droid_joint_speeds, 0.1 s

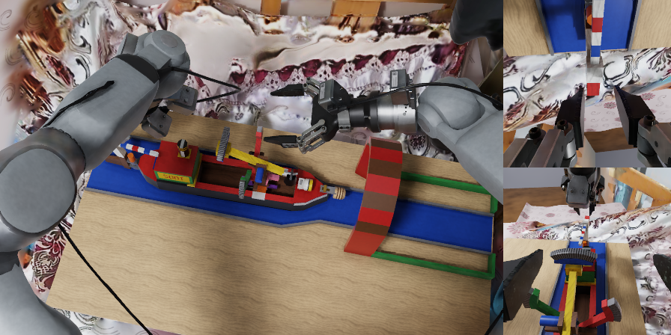R joints 30 53 -81 68 85 7 -51, 600 42 387, 10 94 -31, 99 -11 -1, 91. L joints -53 -71 117 -66 -28 23 70, 610 344 282, 6 47 -88, -99 14 1, 26. Camera 106 59 1290, 40 1 -92, 3 -100 0

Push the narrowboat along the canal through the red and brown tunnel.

[0.00, 0.00, 0.00, 0.00, 0.00, 0.00, 0.00, 0.09, 0.00, 0.01, 0.01, 0.00, -0.01, 0.00, -0.01, 0.74]
